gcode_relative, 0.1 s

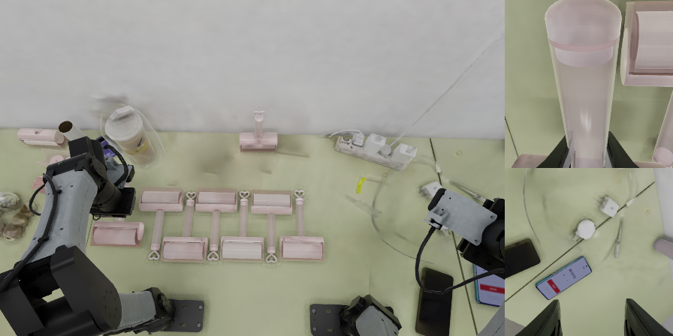R 168 -371 314, 36 -30 -88, 78 -42 46, 43. L 238 351 86, -4 9 -100, 1 -100 -9, 20. Camera 57 11 811, 39 1 -92, 3 -100 0

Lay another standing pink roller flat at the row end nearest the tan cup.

T1 G91 G1 X0.0 Y0.0 Z0.0 A0.0 B0.0 C0.0 S43.8
T2 G91 G1 X-0.9 Y1.6 Z-2.2 A0.0 B0.7 C0.1 S0.0
